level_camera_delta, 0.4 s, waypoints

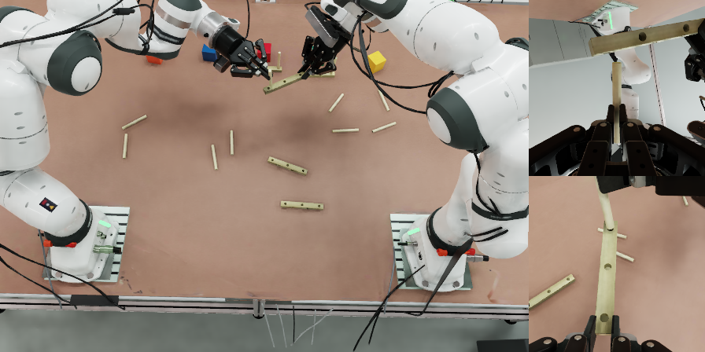R 131 927 740, -55 79 -29, -47 0 88, 17. L 22 859 681, 75 11 -65, 66 -21 72, 8. Camera 1169, 1 91 40, 100 -2 0

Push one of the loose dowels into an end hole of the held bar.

R500500500500500500483 L496499499499500501493
